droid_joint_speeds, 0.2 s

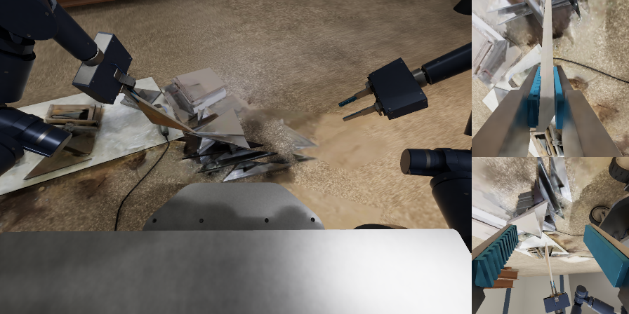R joints 159 -63 71 73 83 -114 -48, 521 -381 493, 5 64 -77, -100 9 0, 58. L joints -152 -74 137 -99 -51 118 43, 569 339 505, 22 -1 -98, -96 19 -22, 9. Torso joints 27. Base. Camera 153 -2 890, 44 -1 -90, -1 -100 1

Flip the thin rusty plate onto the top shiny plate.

[0.00, 0.00, 0.00, 0.00, 0.00, 0.00, 0.00, 0.38, 0.00, 0.00, 0.00, 0.00, 0.00, 0.00, 0.00, 1.00, 0.000, 0.006, -0.048, -0.05]
